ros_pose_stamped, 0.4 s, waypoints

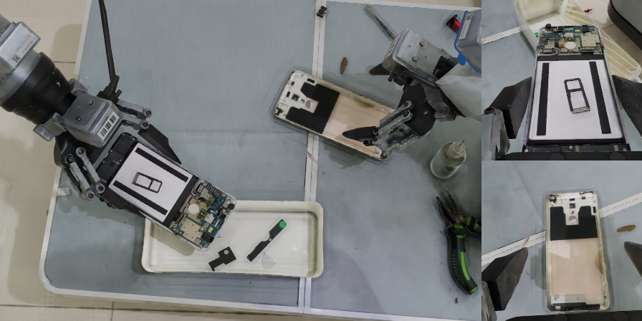R 517 -120 60, 22 58 -79, 93 -38 -1, 88. L 399 109 77, -39 -71 -59, -88 47 1, 72. Camera 147 19 872, 34 0 -94, 3 -100 1
right_pose: {position: {x: 0.5173, y: -0.1198, z: 0.0596}, orientation: {x: -0.785, y: -0.526, z: -0.269, w: 0.187}}
right_gripper: {position: 0.0880}
left_pose: {position: {x: 0.3989, y: 0.1092, z: 0.0768}, orientation: {x: 0.461, y: -0.763, z: 0.227, w: 0.391}}
left_gripper: {position: 0.0718}

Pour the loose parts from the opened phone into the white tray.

right_pose: {position: {x: 0.5176, y: -0.1199, z: 0.0600}, orientation: {x: -0.783, y: -0.527, z: -0.272, w: 0.185}}
right_gripper: {position: 0.0885}
left_pose: {position: {x: 0.3952, y: 0.1056, z: 0.0929}, orientation: {x: 0.477, y: -0.797, z: 0.184, w: 0.320}}
left_gripper: {position: 0.0524}
